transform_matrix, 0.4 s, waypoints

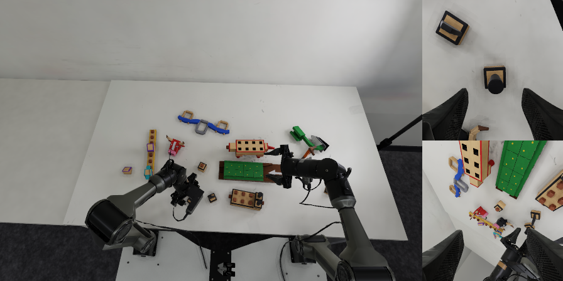R 246 -153 235, 36 60 -72, -84 -12 -53, 72. L 171 146 59, -8 -12 -99, -86 51 0, 61. Camera -81 34 996, 48 3 -88, 4 -100 -1
right matrix: 0.400 -0.842 0.363 0.246 -0.794 -0.121 0.596 -0.153 -0.457 -0.526 -0.717 0.235; gripper: 0.072
left matrix: -0.508 -0.858 -0.076 0.171 -0.849 0.513 -0.123 0.146 0.145 0.002 -0.989 0.059; gripper: 0.061

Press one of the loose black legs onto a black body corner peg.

right matrix: 0.401 -0.841 0.363 0.246 -0.793 -0.121 0.597 -0.153 -0.458 -0.527 -0.716 0.235; gripper: 0.071
left matrix: -0.474 -0.878 -0.065 0.165 -0.871 0.478 -0.112 0.138 0.129 0.004 -0.992 0.015; gripper: 0.060
